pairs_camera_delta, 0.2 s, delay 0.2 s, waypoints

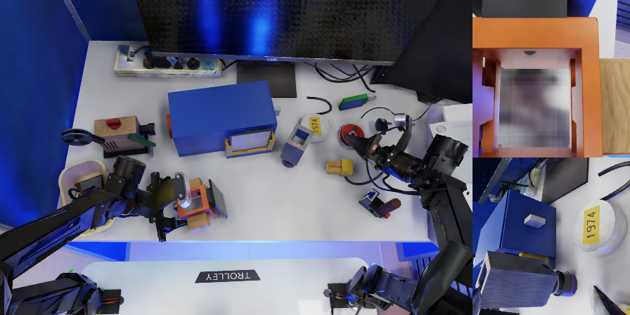R 271 -34 793, -69 -46 56, 54 19 82, 78. L -124 127 830, 70 23 68, 20 85 -50, 62. Camera 856, 3 -37 -93

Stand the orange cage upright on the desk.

R: position x=+18 y=-12 z=+0 rotation rx=-14.7 ry=-3.8 rz=+12.7 grip=+1 | L: position x=+12 y=-2 z=-31 rotation rx=-15.1 ry=+1.3 rz=-11.8 grip=-41
